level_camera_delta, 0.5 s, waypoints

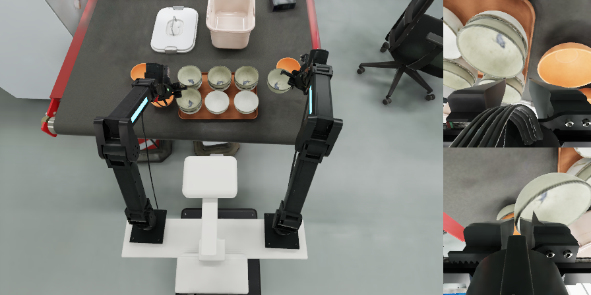R 294 791 607, -11 84 53, -92 -29 27, 8. L -213 818 575, 20 84 51, -97 24 0, 34. Camera 937, -1 93 37, 100 1 0

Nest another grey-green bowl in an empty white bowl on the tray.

R382476490501467498492 L437501504514475495503
